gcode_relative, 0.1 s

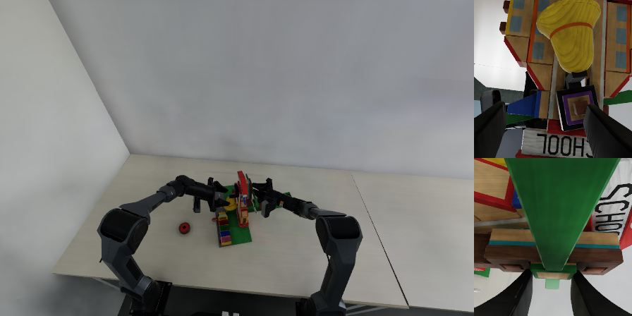R 418 -62 179, 48 85 -19, 25 7 97, 30. L 348 60 191, 19 -82 -54, 96 26 -5, 64. Camera -93 -7 906, 69 4 -72, 10 -99 3

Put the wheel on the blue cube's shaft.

T1 G91 G1 X0.0 Y0.0 Z0.0 A0.0 B0.0 C0.0 S19.4
T2 G91 G1 X-8.8 Y2.5 Z-4.9 A2.6 B-3.2 C-0.3 S70.9
